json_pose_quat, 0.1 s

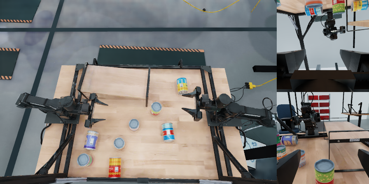R 33 -217 198, 12 99 1, 99 -12 -2, 74. L -27 213 180, -9 -99 -6, 99 -9 11, 75. Camera -302 30 1035, 42 0 -91, 2 -100 0
{"right": {"position": [0.033, -0.217, 0.198], "rotation": [0.477, -0.531, -0.462, -0.526], "gripper": 0.074}, "left": {"position": [-0.027, 0.213, 0.180], "rotation": [0.490, 0.565, 0.462, -0.477], "gripper": 0.075}}

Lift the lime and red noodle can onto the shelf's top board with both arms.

{"right": {"position": [0.036, -0.209, 0.196], "rotation": [0.478, -0.522, -0.494, -0.505], "gripper": 0.051}, "left": {"position": [-0.024, 0.192, 0.179], "rotation": [0.492, 0.558, 0.493, -0.450], "gripper": 0.051}}
